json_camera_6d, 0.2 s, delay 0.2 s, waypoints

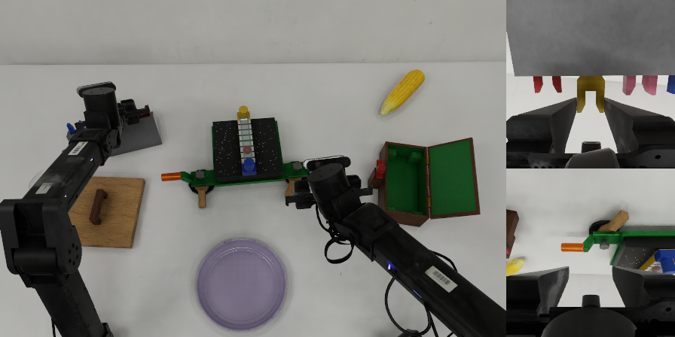R 145 31 833, -5 -30 95, -100 9 -2, 53. L -342 -151 972, -19 -43 89, -97 23 -10, 34. Camera 885, -2 -47 -88
{"right": {"position": [0.145, 0.031, 0.833], "rotation": [0.082, 0.950, 0.301, -0.995, 0.093, -0.024], "gripper": 0.053}, "left": {"position": [-0.342, -0.151, 0.972], "rotation": [0.159, 0.876, 0.455, -0.969, 0.227, -0.098], "gripper": 0.034}}

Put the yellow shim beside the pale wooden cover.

{"right": {"position": [0.144, 0.030, 0.833], "rotation": [0.082, 0.950, 0.300, -0.995, 0.093, -0.024], "gripper": 0.054}, "left": {"position": [-0.345, -0.183, 0.935], "rotation": [0.163, 0.872, 0.461, -0.969, 0.230, -0.091], "gripper": 0.000}}
